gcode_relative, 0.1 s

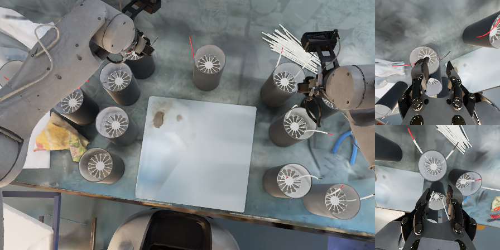R 538 -257 215, 33 8 -94, 24 -97 0, 40. L 593 186 183, 32 -13 -94, -38 -92 0, 39. Camera 239 7 928, 21 3 -98, 16 -99 0

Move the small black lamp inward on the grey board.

T1 G91 G1 X6.5 Y14.2 Z-8.3 A0.1 B-0.2 C2.6 S40.0
T2 G91 G1 X0.0 Y0.0 Z0.0 A0.0 B0.0 C0.0 S40.0
